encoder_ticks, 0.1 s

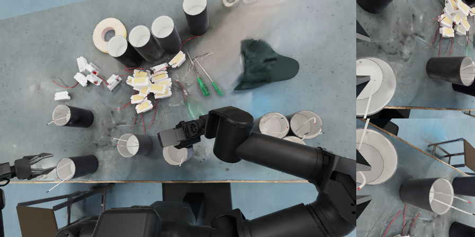R joints 67 -114 -76 -137 -65 36 44, 289 -67 206, -16 62 -77, 97 26 0, 36. L joints 92 56 91 -105 42 -6 -87, 221 499 205, 18 -62 -76, -96 -27 -1, 47. Camera 284 -228 909, 12 20 -97, -6 -98 -21
2809,752,1178,484,1303,2458,2553,36,3098,2689,3087,853,2526,1982,1052,47

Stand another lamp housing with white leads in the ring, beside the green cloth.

2811,750,1179,483,1304,2458,2551,36,3098,2689,3087,853,2526,1982,1052,46
